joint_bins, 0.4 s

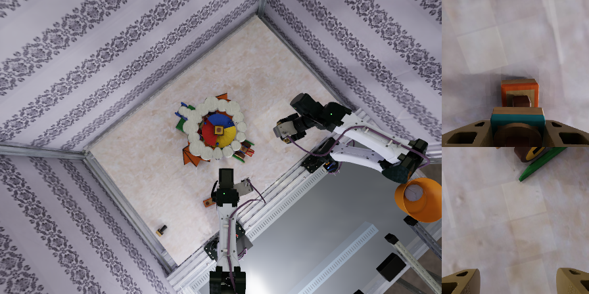R joints 9 66 48 -57 -26 -60, 208 -195 120, 15 46 -87, 96 -29 1, 50. L joints -39 85 50 -58 10 67, 151 139 52, -14 -9 -99, -95 30 11, 31. Camera 259 98 950, 9 -6 -99, -65 -76 -1

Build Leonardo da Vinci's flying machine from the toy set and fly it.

128 128 128 128 128 128 134 128 132 127 130 128 127 0
